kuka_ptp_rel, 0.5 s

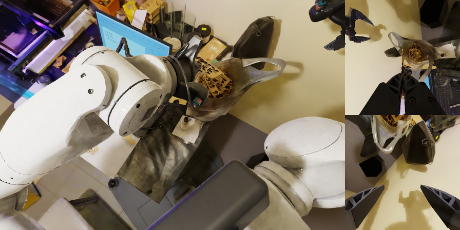R joints -65 73 47 -117 45 3 63, 183 -532 442, 7 -30 -95, 90 -39 19, 89. L joints 2 -70 -26 -119 -1 21 -66, 283 -185 448, 15 -72 -68, -15 66 -74, 3. Camera 113 7 848, 26 -19 -95, -59 -81 0

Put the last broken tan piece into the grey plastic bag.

R: GRIP(89.8)
L: PTP_REL {A1 -3.18, A2 -7.66, A3 2.15, A4 6.21, A5 0.70, A6 1.90, A7 -2.07}
L: GRIP(0.0)
